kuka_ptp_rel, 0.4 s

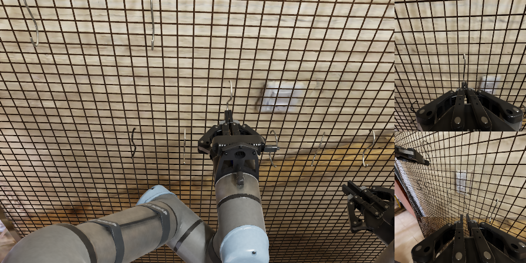R joints -104 -121 -160 68 130 -23, 371 -351 1218, 78 47 -41, 52 -86 1, 12. L joints -133 -113 -122 31 131 -17, 477 -89 1341, 95 1 -31, 2 -100 0, 4. Camera 9 10 2234, 44 -4 -90, -2 -100 3

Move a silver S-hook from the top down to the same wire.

R: PTP_REL {A1 -0.06, A2 0.37, A3 0.09, A4 -0.76, A5 0.08, A6 -0.01}
R: GRIP(12.5)
L: PTP_REL {A1 -1.11, A2 -3.09, A3 -1.99, A4 4.64, A5 0.66, A6 -0.56}
L: GRIP(0.3)
